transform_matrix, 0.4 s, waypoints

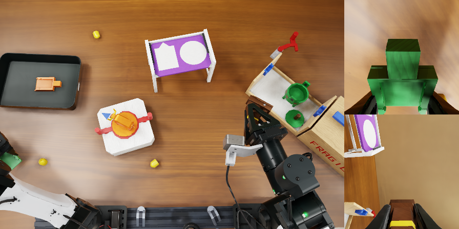R 243 -167 249, 95 28 -13, 15 -6 99, 24. L 171 505 45, -17 -17 -97, 72 -69 0, 46. Camera 29 22 903, 30 0 -95, -1 -100 0
right matrix: -0.267 0.151 0.952 0.243 0.959 -0.058 0.278 -0.167 0.097 0.987 -0.129 0.249; gripper: 0.024
left matrix: 0.674 0.720 -0.168 0.171 0.699 -0.694 -0.173 0.505 -0.241 -0.001 -0.971 0.045; gripper: 0.046

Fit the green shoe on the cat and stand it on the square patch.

right matrix: -0.266 0.153 0.952 0.243 0.959 -0.058 0.277 -0.167 0.097 0.987 -0.131 0.249; gripper: 0.007
left matrix: 0.380 0.922 -0.071 0.186 0.892 -0.386 -0.236 0.504 -0.245 0.026 -0.969 0.058; gripper: 0.034
